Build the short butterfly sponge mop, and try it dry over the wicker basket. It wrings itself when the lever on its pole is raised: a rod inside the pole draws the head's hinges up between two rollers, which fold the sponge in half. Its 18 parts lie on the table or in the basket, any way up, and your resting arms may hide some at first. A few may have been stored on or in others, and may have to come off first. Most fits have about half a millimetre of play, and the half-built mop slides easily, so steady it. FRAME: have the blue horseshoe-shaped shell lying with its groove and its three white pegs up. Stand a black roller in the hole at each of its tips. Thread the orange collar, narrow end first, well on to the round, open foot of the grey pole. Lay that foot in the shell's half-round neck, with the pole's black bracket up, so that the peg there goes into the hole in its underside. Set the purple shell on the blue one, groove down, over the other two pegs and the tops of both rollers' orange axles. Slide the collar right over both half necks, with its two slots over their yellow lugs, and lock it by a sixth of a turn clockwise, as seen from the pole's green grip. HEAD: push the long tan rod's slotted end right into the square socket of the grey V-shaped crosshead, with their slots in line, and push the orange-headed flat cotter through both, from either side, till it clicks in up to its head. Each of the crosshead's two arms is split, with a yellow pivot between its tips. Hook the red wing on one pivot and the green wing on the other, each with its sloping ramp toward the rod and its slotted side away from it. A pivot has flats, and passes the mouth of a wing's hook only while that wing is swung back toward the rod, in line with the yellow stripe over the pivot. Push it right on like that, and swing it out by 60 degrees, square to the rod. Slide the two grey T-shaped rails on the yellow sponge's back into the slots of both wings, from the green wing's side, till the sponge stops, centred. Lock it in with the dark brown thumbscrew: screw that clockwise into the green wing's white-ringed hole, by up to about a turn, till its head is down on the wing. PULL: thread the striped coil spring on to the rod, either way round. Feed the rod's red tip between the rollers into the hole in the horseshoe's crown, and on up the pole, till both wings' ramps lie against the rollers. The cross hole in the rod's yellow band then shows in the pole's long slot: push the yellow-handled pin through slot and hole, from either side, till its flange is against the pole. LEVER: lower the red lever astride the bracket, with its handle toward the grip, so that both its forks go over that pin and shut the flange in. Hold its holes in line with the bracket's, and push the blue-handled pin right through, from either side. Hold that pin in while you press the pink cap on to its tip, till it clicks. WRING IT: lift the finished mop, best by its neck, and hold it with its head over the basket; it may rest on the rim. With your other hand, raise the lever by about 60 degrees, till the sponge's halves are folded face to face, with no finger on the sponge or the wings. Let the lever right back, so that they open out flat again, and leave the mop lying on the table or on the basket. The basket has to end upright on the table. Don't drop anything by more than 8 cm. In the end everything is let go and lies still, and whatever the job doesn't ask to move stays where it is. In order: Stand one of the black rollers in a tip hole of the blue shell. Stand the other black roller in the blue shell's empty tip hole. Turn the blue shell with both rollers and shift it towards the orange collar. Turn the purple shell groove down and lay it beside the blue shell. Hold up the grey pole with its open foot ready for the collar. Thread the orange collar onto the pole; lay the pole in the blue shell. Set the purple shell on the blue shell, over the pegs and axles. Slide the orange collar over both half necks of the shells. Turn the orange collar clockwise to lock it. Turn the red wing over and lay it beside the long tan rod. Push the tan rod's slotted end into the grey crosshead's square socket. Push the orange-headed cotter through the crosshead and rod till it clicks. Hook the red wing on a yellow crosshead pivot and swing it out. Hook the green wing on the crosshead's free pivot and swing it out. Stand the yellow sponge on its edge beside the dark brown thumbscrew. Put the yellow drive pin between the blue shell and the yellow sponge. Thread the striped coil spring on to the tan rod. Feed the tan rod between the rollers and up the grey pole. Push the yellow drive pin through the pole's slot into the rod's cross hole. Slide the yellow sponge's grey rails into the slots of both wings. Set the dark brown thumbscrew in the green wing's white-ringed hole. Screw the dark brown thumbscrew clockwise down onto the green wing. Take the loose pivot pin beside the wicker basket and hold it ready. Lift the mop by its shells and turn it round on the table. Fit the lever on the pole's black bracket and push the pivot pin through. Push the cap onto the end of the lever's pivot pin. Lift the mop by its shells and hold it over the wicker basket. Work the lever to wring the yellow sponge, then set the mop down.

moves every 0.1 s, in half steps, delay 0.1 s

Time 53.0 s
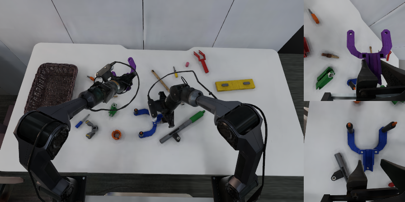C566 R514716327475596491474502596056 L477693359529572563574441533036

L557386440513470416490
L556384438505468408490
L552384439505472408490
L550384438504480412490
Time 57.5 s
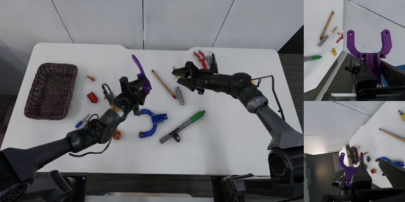C566 R524658345422546543542589482046 L497651335558514580473411535036

R417400515471488530500
R409414515472488526500
R403428517471488524500
R400498520479492516500
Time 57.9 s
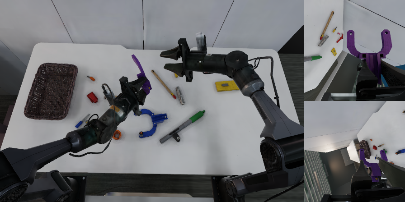C566 R510639348413536533527592472046 L497651335558514580473411535036

R403560523486496508500
R433568519492498502500
R466544519
R488516511
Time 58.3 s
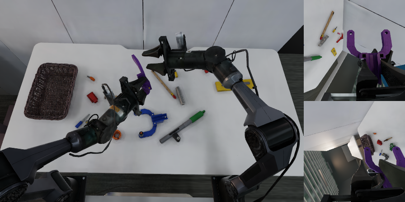C566 R496644350410535525525590465046 L497651335558514580473411535036

R496506509
R498506509
R498506509
R498506507
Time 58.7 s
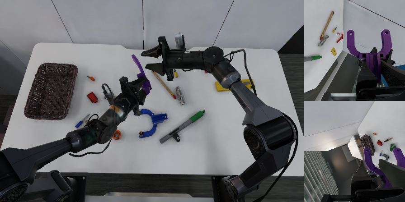C566 R496644350410534526525591466046 L497651335558514580473411535036

R497508503
R498508500
R498506499
hold
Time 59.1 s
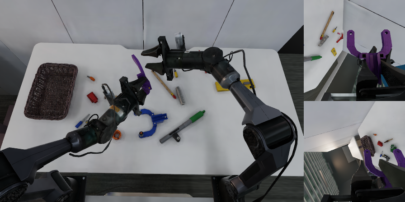C566 R496645351410534527524591465046 L497651335558514580473411535036

hold
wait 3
R483506504
R470510510
R466510513
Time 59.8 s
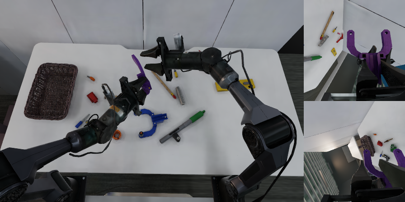C566 R494646351410535527525590465046 L497651335558514580473411535036

R471504514
R476498512
R480496509
R484494508
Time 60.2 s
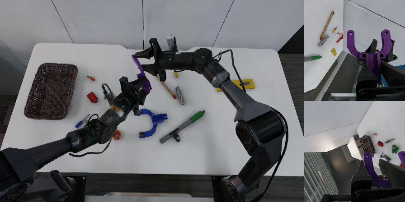C566 R489649353410535526525590465046 L497651335558514580473411535036

R486494508
R486494508
R484494508
R484496508
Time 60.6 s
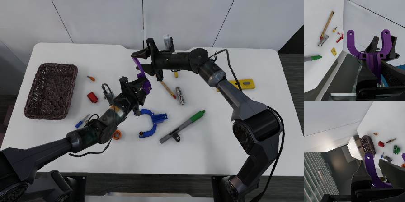C566 R487650353410535526525590465046 L497651335558514580473411535036

R489494507
R495492505
R499488504
R499488504
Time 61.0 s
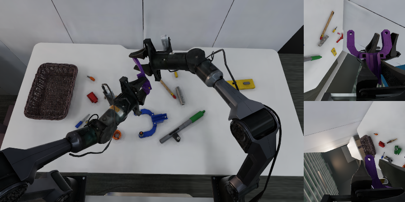C566 R485651354410535526525590465046 L497651335558514580473411535036

R501490504
R500496502
hold
hold
